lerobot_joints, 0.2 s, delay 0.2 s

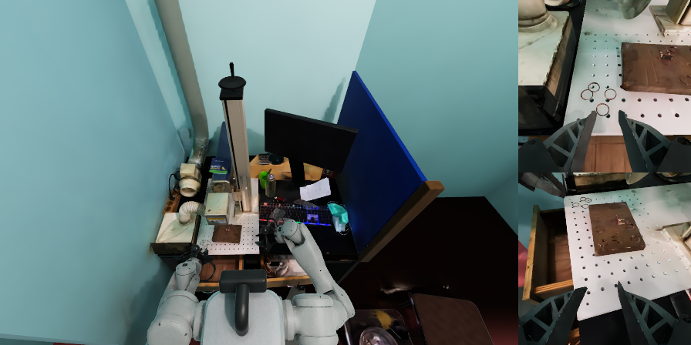R joints -78 -60 69 -110 -12 42 71, 390 -22 85, 19 68 -71, 97 -26 1, 40. L joints 126 -62 -95 -134 -42 48 23, 353 261 48, 71 0 -70, 1 -100 0, 30. Camera -84 -59 1163, 66 2 -76, 0 -100 -2
{"right_j1.pos": -77.5, "right_j2.pos": -59.8, "right_j3.pos": 69.1, "right_j4.pos": -109.7, "right_j5.pos": -11.6, "right_j6.pos": 41.8, "right_j7.pos": 70.9, "right_grip.pos": 48, "left_j1.pos": 126.1, "left_j2.pos": -62.4, "left_j3.pos": -95.4, "left_j4.pos": -133.5, "left_j5.pos": -42.1, "left_j6.pos": 47.7, "left_j7.pos": 22.9, "left_grip.pos": 36}

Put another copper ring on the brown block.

{"right_j1.pos": -77.5, "right_j2.pos": -59.8, "right_j3.pos": 69.1, "right_j4.pos": -109.7, "right_j5.pos": -11.6, "right_j6.pos": 41.8, "right_j7.pos": 70.9, "right_grip.pos": 49, "left_j1.pos": 126.0, "left_j2.pos": -62.2, "left_j3.pos": -95.4, "left_j4.pos": -133.2, "left_j5.pos": -42.5, "left_j6.pos": 47.7, "left_j7.pos": 23.0, "left_grip.pos": 36}
